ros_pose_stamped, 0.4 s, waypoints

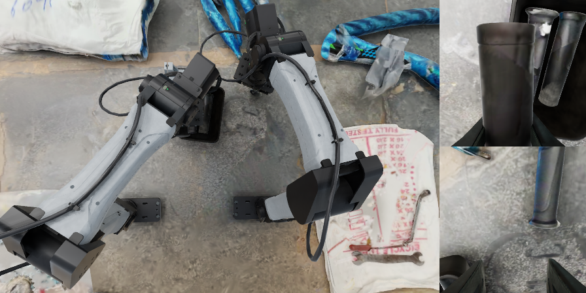R 372 -147 114, 15 -6 -99, -36 -93 0, 46. L 270 43 127, 14 1 -99, 4 -100 0, 27. Camera 150 7 714, 6 -11 -99, 0 -99 11
right_pose: {position: {x: 0.3716, y: -0.1467, z: 0.1142}, orientation: {x: 0.980, y: -0.182, z: 0.081, w: 0.016}}
right_gripper: {position: 0.0465}
left_pose: {position: {x: 0.2701, y: 0.0427, z: 0.1267}, orientation: {x: -0.997, y: -0.020, z: -0.069, w: 0.004}}
left_gripper: {position: 0.0274}

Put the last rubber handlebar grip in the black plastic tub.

right_pose: {position: {x: 0.4071, y: -0.1922, z: 0.1026}, orientation: {x: 0.974, y: -0.211, z: 0.077, w: 0.020}}
right_gripper: {position: 0.0529}
left_pose: {position: {x: 0.2841, y: -0.0189, z: 0.1360}, orientation: {x: -0.995, y: 0.048, z: -0.083, w: -0.004}}
left_gripper: {position: 0.0166}
